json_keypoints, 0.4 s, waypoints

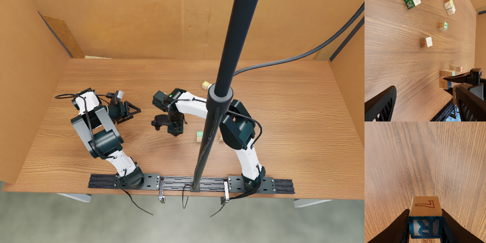R 218 86 89, -4 4 -100, 100 -1 -4, 29. L 271 273 154, 34 -72 -60, -2 -65 76, 66. Camera -196 30 930, 49 3 -87, 3 -100 -1
{"right": {"points": [223.2, 81.1, 208.4, 194.0, 86.7, 89.6, 243.0, 86.2, 87.7]}, "left": {"points": [230.8, 359.7, 226.6, 270.5, 245.2, 187.0, 271.9, 300.8, 121.3]}}

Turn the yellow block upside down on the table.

{"right": {"points": [221.7, 83.5, 188.6, 210.6, 82.5, 68.7, 230.6, 82.5, 68.5]}, "left": {"points": [198.4, 386.3, 251.3, 219.4, 277.9, 187.6, 236.4, 345.2, 136.8]}}
